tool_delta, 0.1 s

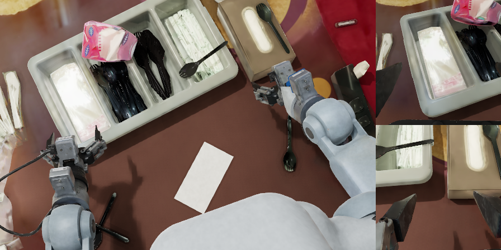R 196 1272 391, -31 77 55, 88 3 47, 69. L -270 1223 248, -12 59 80, 99 -2 17, 101. Camera 1449, 0 98 21, 100 0 0

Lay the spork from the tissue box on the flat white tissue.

R529553544499489497482
